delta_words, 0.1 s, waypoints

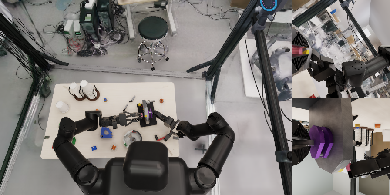R 54 1198 370, -81 0 58, 0 -100 0, 10. L -47 1137 325, 98 5 17, 12 52 -85, 10. Camera 1288, -1 93 38, 100 1 0

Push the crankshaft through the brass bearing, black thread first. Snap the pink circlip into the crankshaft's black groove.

R tipaway 0 close 10 L right 6 down 5 tipright 1 close 10
